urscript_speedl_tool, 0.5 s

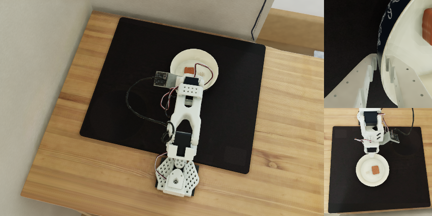R 80 783 395, 8 93 36, 20 -37 91, 5. Camera 853, 0 92 39, 100 0 0

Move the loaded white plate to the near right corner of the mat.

speedl(in_tool([-0.135, -0.137, -0.046, 0.02, -0.36, 0.92]), a=5)
rq_move(255)
